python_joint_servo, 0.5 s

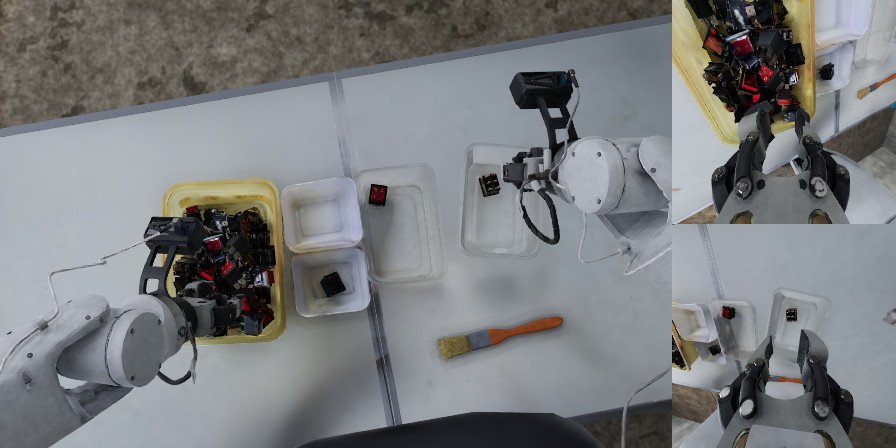R joints -58 -34 55 -101 -20 31 62, 447 -292 137, 36 16 -92, -5 -98 -19, 35. L joints 24 -35 6 -112 -12 29 -28, 342 128 112, 22 -40 -89, -26 -91 34, 30. Camera 204 2 1078, 22 -4 -97, -18 -98 0
right.servo_j([-1.018, -0.599, 0.952, -1.755, -0.351, 0.543, 1.087])
right.gripper.move(0.035)
left.servo_j([0.412, -0.613, 0.105, -1.948, -0.203, 0.510, -0.487])
left.gripper.move(0.030)

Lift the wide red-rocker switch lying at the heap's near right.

left.servo_j([0.427, -0.622, 0.093, -1.932, -0.224, 0.509, -0.473])
left.gripper.move(0.029)
